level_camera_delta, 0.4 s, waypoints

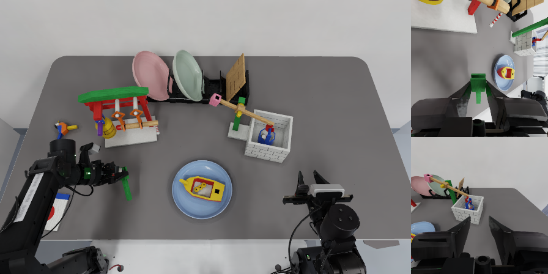R 289 691 232, -2 34 94, 100 1 2, 39. L -250 774 259, 57 77 27, 81 -58 -6, 28. Camera 880, 1 89 45, 100 -1 0

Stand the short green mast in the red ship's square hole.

R500501500500500500501 L587476485538546484472
